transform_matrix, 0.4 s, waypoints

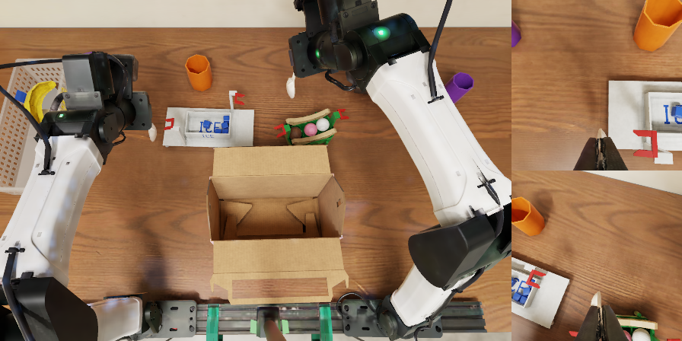R 472 -58 270, 57 25 -78, 33 -94 -6, 3. L 410 270 185, 63 0 -78, -1 -100 -1, 4. Camera 61 33 788, 33 -1 -94, 0 -100 1
right matrix: 0.749 0.334 0.573 0.472 0.226 -0.941 0.253 -0.058 0.623 -0.060 -0.780 0.270; gripper: 0.003
left matrix: 0.778 -0.010 0.628 0.410 -0.015 -1.000 0.003 0.270 0.627 -0.012 -0.779 0.185; gripper: 0.004

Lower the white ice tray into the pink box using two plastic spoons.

right matrix: 0.745 0.358 0.563 0.475 0.278 -0.934 0.227 0.002 0.607 -0.012 -0.795 0.253; gripper: 0.000
left matrix: 0.770 -0.023 0.638 0.407 -0.018 -1.000 -0.015 0.259 0.638 0.001 -0.770 0.185; gripper: 0.000
